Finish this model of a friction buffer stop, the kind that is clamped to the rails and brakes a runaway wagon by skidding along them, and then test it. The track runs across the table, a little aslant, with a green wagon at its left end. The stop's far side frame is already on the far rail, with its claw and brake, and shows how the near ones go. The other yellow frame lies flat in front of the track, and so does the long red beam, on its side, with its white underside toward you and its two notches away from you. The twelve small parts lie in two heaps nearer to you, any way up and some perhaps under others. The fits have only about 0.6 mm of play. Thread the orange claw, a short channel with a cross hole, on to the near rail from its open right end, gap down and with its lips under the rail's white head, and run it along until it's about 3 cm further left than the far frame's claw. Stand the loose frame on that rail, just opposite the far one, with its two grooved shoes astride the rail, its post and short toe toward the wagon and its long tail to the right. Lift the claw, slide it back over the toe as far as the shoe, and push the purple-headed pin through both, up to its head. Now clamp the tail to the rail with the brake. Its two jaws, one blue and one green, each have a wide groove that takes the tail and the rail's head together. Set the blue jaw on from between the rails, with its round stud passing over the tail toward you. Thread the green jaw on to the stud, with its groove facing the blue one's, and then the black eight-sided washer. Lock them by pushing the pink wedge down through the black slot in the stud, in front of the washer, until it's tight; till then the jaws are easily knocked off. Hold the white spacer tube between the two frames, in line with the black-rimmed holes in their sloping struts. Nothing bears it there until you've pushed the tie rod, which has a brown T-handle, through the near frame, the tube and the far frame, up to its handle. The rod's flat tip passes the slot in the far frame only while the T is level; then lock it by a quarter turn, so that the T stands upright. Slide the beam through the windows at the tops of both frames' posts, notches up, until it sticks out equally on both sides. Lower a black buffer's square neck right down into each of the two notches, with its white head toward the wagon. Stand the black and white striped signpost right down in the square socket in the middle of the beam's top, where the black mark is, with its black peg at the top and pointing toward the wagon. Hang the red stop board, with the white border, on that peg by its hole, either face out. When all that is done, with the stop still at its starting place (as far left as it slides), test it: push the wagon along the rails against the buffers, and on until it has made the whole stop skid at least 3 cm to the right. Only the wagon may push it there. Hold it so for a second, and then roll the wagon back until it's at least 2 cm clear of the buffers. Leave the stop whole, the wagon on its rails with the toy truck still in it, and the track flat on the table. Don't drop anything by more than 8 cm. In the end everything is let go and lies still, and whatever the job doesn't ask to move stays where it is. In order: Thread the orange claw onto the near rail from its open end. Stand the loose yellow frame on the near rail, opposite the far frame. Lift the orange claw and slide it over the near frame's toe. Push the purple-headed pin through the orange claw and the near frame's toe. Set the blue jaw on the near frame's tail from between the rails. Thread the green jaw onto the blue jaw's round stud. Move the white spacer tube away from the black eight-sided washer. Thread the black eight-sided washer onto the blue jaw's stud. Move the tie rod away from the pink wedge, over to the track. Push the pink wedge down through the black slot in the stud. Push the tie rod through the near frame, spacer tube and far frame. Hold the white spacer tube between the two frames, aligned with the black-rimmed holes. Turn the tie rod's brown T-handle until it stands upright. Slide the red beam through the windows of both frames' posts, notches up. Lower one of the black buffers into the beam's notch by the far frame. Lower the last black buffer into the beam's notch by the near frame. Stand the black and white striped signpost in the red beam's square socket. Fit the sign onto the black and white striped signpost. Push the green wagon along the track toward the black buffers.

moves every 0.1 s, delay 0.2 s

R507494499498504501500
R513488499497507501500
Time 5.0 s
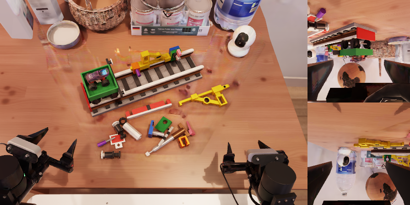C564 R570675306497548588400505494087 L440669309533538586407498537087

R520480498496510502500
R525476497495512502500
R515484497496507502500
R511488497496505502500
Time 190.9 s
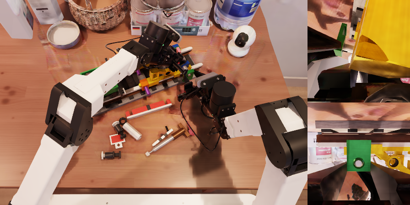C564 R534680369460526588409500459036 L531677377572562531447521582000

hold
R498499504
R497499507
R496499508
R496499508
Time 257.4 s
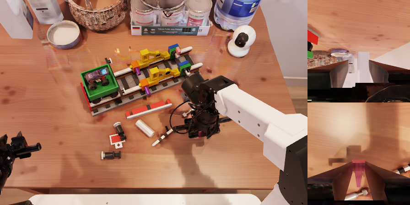C564 R540687314503600492401501483019 L411661306482558580403500478034

R500511500500503501490
R500511500
R500511501
R501509501
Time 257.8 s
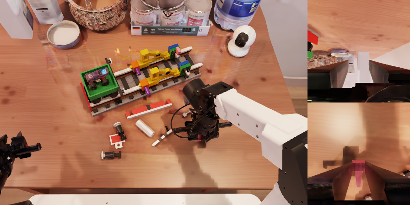C564 R540691313501600493401501488019 L411661306482558580403500478034

R501509500
R501509500
R500509500
R500506500
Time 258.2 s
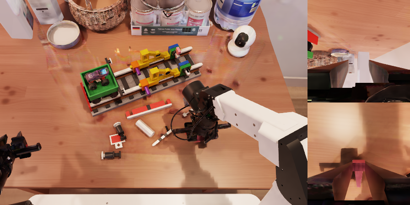C564 R540693313501600493401501489019 L411661306482558580403500478034

R501503500
R501502499
R501503499
R500502500
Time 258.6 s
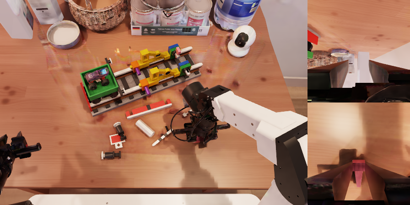C564 R540695314501600493401500489019 L411661306482558580403500478034

hold
hold
hold
hold
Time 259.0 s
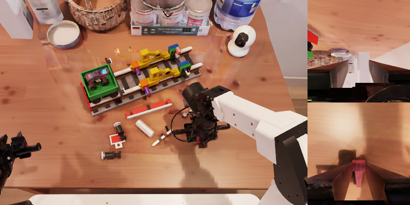C564 R540695313501600492401500489019 L411661306482558580403500478034

R500500500500500500514 L507498500498503502500
R500500500500500500509 L513496500496507504500
R500500500501500500505 L517497499494511507500
L519500499492513510500
R500492500 L522503499491514512500
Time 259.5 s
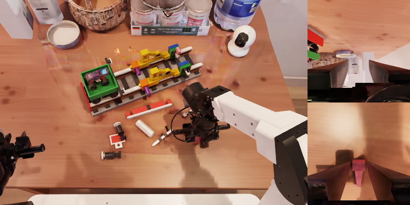C564 R540695313501600493401500489028 L415660306486559579401496485034

R500484500 L522503499492514512500
R500479500 L523503499492514512500
R500479500 L524503499493514512500
R507475498503502501500 L525504499493514512500
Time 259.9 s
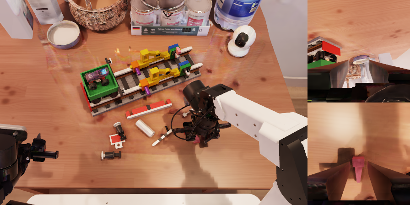C564 R540692314501600494401500489028 L425661306493566575402482507034

R514470496507505503500 L525504499493514512500
R524472495512508504500 L527504500494514512500
R529478494514509504500 L527504500495515511500
R533482495516510503500 L527504500495515511500
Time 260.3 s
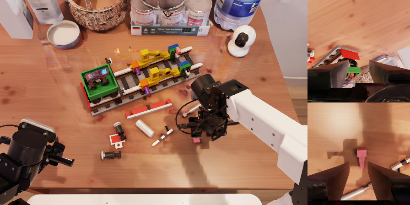C564 R543682313497600501400497493028 L436663305498572569410468530034

R534484497517510502500 L527503501495515511500
R522490499512506500500 L517502501497509508500
R522491499512506499500 L517502501498509508500
R529490497514507500500 L522502501497512509500
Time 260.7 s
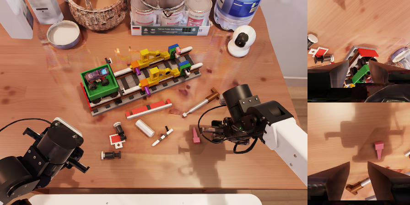C564 R555675310495598520400493505028 L446665305502577564423460550034

R525491498511506499500 L518502501498510507500
R525491499512506498500 L519502501498510507500
R531490497514507497500 L524503501497513509500
R525491498512505497500 L519503501498510507500
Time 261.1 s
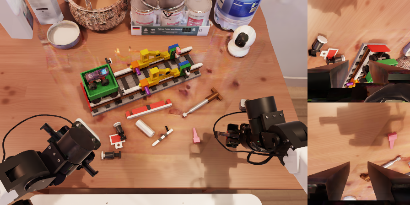C564 R564672308497594534401492514028 L454666305503579561434455561034

R525491498512505496500 L519502501498511507500
R531490496514508496500 L525503501497514509500
R524491498511506496500 L519503501498511507500
R525491498511506495500 L520504500497511507500
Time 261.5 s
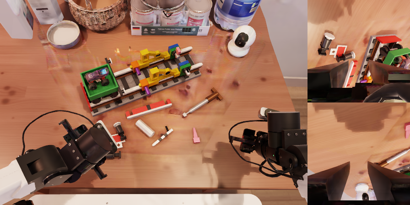C564 R574669305504588548403492522028 L462668305504582558449452571034

R531489497514508494500 L526504500497514509500
R522491498511505495500 L519504499497511507500
R521491499511504494500 L519504500497512507500
R527490497514507493500 L525505500497515509500
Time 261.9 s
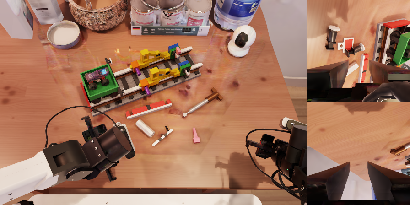C564 R585666303515580559406494532028 L471669305505584555466450580034

R530488497516509491500 L531507500497518511500
R528487498515509490500 L531507500497518512500
R522488499513508490500 L531507500497518512500
R518490499510506491500 L530507499496518512500
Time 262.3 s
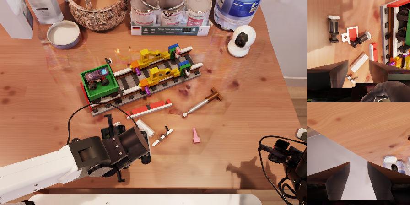C564 R595664300529568567410497543028 L481671306505586551488450585034

R511493500506504494500 L529508499496519512500
R505494502504501497500 L528508499496519512500
R502495502502500498500 L527508498497519512500
R501496502 L527509498497519512500
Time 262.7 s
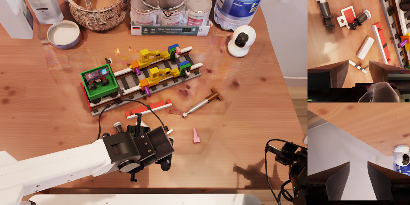C564 R600662299539559570413499549028 L494673306505588548514452587034

R500496502 L526509499497519513500
R501496502 L526509499497519513500
R501496501 L525510498497519513500
R501497500 L525510498497519513500
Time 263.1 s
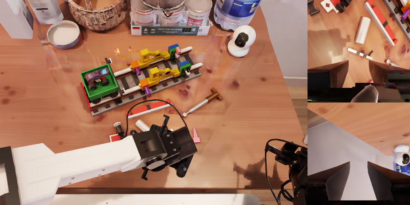C564 R600662300539559571413499549028 L505675306504589545540457581034

L523510499497519513500
L523510499497520513500
L522511499497520513500
L521512498498519514500
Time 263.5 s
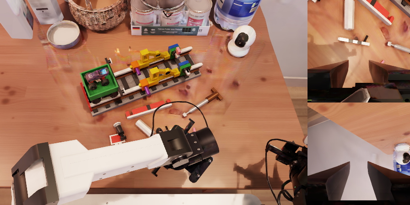C564 R601661300540558571413500549028 L516677307502590544563465569034

L520512498498519514500
L519512499498519514500
L517512500498519514500
L515513500498520514500
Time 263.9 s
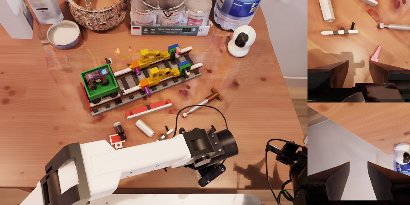C564 R601661300540558571413500549028 L527680307501591542582475552034

L514514500499520515500
L512514501499519514500
L505512499499513511500
L502512500499511510500
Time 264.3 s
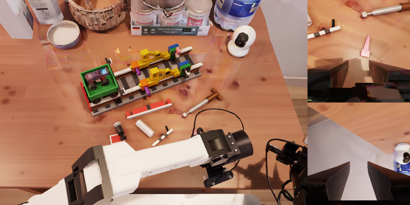C564 R601661300540558571413500549028 L535682308499590543594487530034

L503512501499511510500
L503513500499511510500
L499511499498508508500
L498511500498504506500
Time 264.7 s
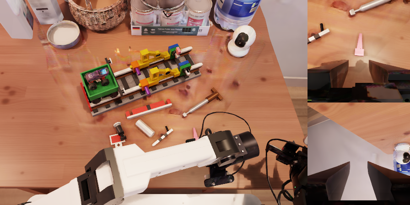C564 R601661300540558571413500549028 L539685309497590544598495517034

L497512501499502504500
L496514502498501504500
L498513503499500503500
L498510502499500503500
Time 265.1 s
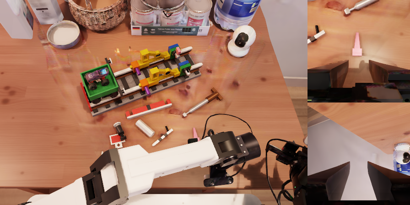C564 R601661300540558571413500549028 L540687309497590544599498511034

L496509500498500503500
L496507499498500503500
L496507498498500503500
L495508498499501503500
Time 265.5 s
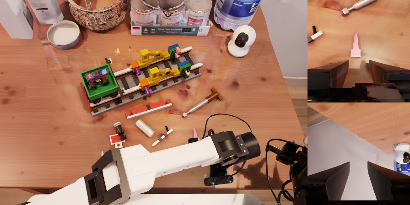C564 R601661300540558571413500549028 L540688310497590544599498512034

L495508498498500504500
L497505499
L498502499
L498502499
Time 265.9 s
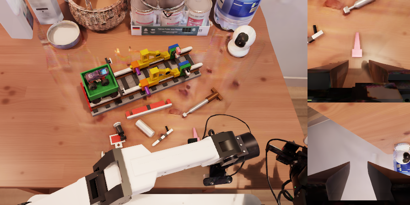C564 R601661300540558571413500549028 L540689310495590543599500511034

L499502499
L499502500
hold
hold
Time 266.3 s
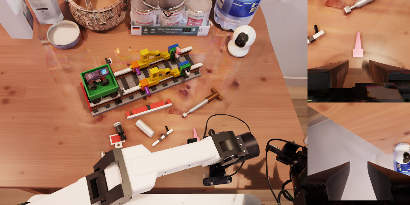C564 R601661300540558571413500549028 L539689310494590543599501511034

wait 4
L500504503
L499509505
L499512506
L501510506
L502508505501501499500
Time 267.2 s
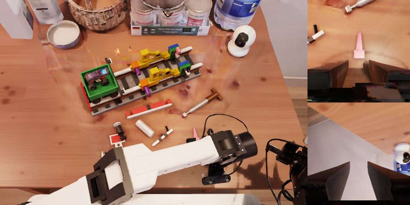C564 R601661300540558571413500549028 L538692311493590542599502512034

L501508504
L501505503501501499475
L502500502501501499475
L502498501500501499486
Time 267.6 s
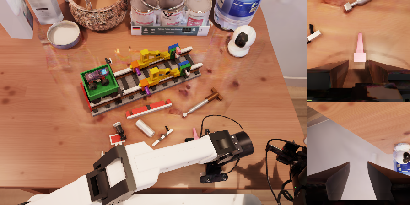C564 R601661300540558571413500549028 L538696313493590543599502512028

L502498500500501500490
L502498500500501499490
L500499500500501500490
L500492500
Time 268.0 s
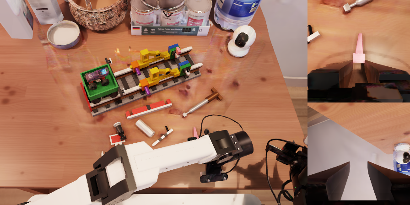C564 R601661300540558571413500549028 L538696313494590543599501512019

L500484500
L500478500
L499476500
L498481500
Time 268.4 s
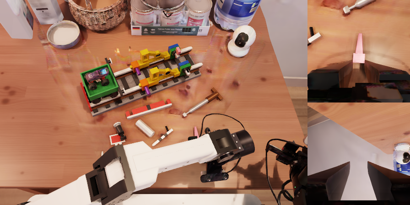C564 R601661300540558571413500549028 L539693313494590543599501511019

L497488500
L497495500
hold
hold
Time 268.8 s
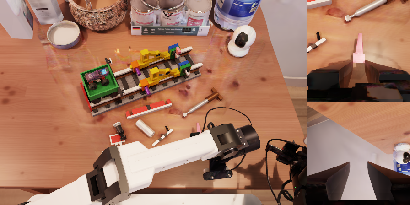C564 R601661300540558571413500549028 L539685313495590543599500511019

hold
hold
R492500502500496500500
R485500503500491500500
R476500504500487500500
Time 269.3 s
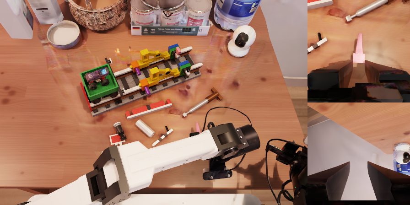C564 R600661300539558572412500548028 L539685313494590543599501511019

R469501506500484500500
R469502506500485500500
R474502505500488500500
R482503503499491500500
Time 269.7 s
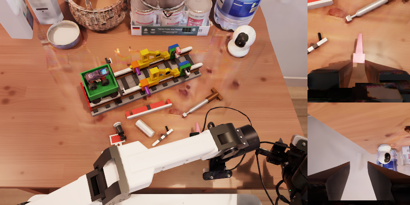C564 R591660302526557578405500531028 L539685313494590543599501511019

R488503501499494500500
R494503500499497500500 L500496502499497497490
R498503500 L500491504499494495490
R500502500 L500489508497489490490
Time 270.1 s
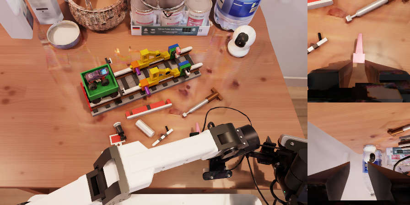C564 R584660304516557581402500520028 L539685313494590543599501511019

R500502500 L499489510496485487490
R500502500 L500489512496483484490
R500502500 L501488513496483483490
R500502500 L502488514496483483490
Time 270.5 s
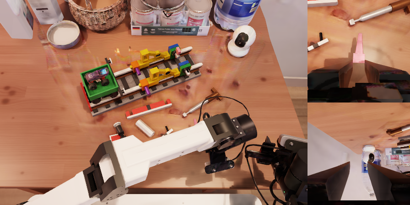C564 R584661304516557581402500520028 L538683316498592539596491525019

L502489515496483483490
L502489516495483484490
L502488517495484483490
L502487517495484483490
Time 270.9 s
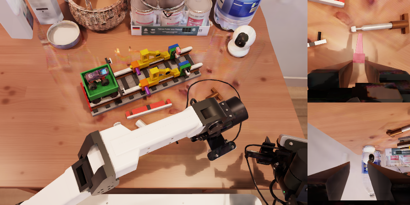C564 R584661304516557580402500520028 L537680322508594534586476545019

L503486518495483483490
L503487519495483483490
L502487519495484483490
L502485520495484482490
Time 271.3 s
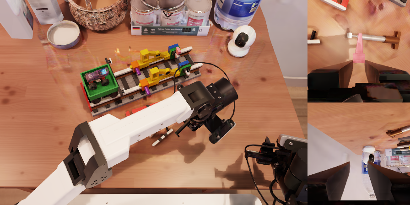C564 R584661304516557580402500520028 L536677329518594530569466564019

L502486520494484482490
L502486520494484482490
L502486521494484483490
L503485521493485482490
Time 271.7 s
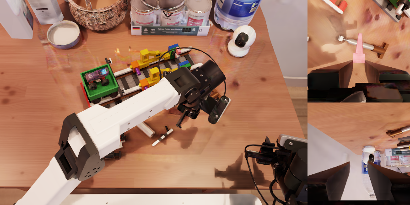C564 R584661304516557580402500520028 L535673337530591528548460578019

L503484521493485482490
L503484522493485482490
L502484522494485482490
L503483523494486481490
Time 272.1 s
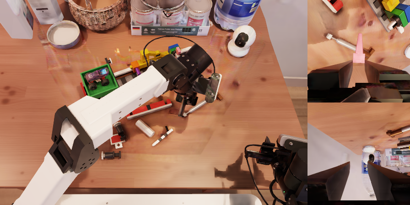C564 R584661304516557580402500520028 L535671345541587527524462589019

L502483523493486481490
L502484522492486481490
L502485522492486481490
L502486522492487481490
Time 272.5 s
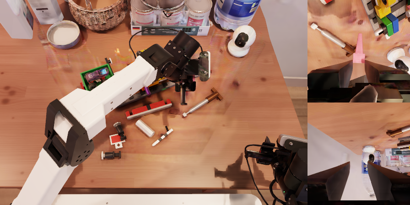C564 R584661304516557580402500520028 L534667354553580527499468595019

L502487522492488481490
L502489521492488481490
L503491519493489483490
L503492513495493487490
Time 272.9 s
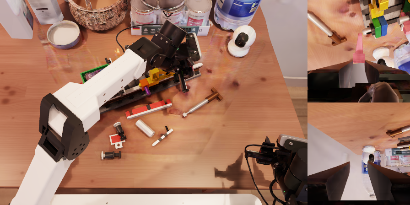C564 R584661304516557580402500520028 L533664362564571529478481596019

L504494511496494488490
L503497510495494488490
L502496510496494489490
L502495509497495490490
